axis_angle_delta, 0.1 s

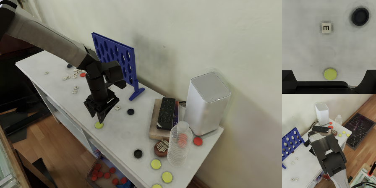R 366 -149 47, 1 1 -100, 8 -100 -1, 48. Camera 206 -599 585, 49 54 -69, 71 -70 -5

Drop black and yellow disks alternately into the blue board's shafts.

position: -0.2 -0.3 -0.2; rotation: -0.66 0.71 0.25 1.3; gripper: 4.8
